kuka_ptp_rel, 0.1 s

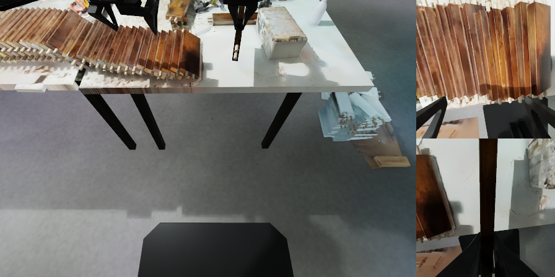R joints -93 9 95 -68 -103 -67 73, 682 -49 133, 13 -2 -99, -15 -99 0, 14. L joints 87 -35 -89 82 88 38 -76, 684 208 124, 24 -3 -97, -15 -99 -1, 99. Torso joints 140. Base. Camera 219 27 382, 50 0 -87, 0 -100 0

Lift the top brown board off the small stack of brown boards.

R: GRIP(0.0)
SET_base({forward 5.0, left -1.5, turn_left 0.00})
